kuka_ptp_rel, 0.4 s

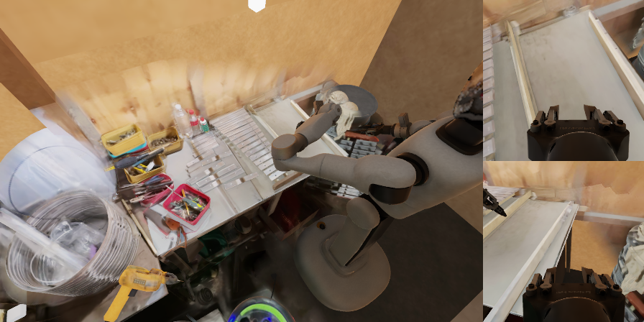R joints -56 -3 -36 134 70 10 31, 374 -270 140, 79 21 -57, 24 -97 -1, 45. L joints 0 -61 57 -97 -118 32 -68, 562 7 118, 53 -8 -84, -33 -94 -12, 45. Camera -75 755 1079, 51 -28 -81, -49 -87 -1

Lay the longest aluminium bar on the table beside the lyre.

R: PTP_REL {A1 -1.61, A2 -7.04, A3 2.69, A4 -5.73, A5 2.43, A6 4.04, A7 -15.06}
R: GRIP(45.6)
L: PTP_REL {A1 -7.40, A2 8.06, A3 6.97, A4 -1.82, A5 -0.05, A6 8.10, A7 10.64}
L: GRIP(45.8)
